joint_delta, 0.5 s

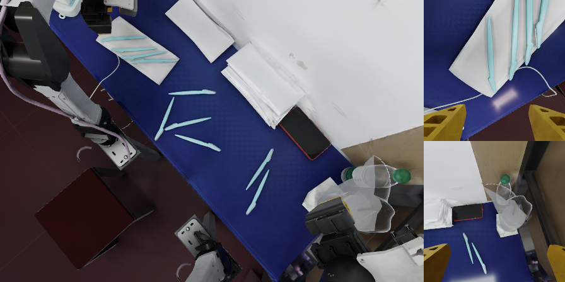R joints -18 74 114 -86 -5 -6, 254 -295 403, 70 -12 -70, -17 -99 0, 94. L joints 42 101 87 -79 0 83, 231 442 129, -4 -3 -100, -64 -76 5, 60. Camera 146 -80 812, 10 10 -99, 74 -67 0

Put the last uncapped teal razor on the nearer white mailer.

L505487516492504499501
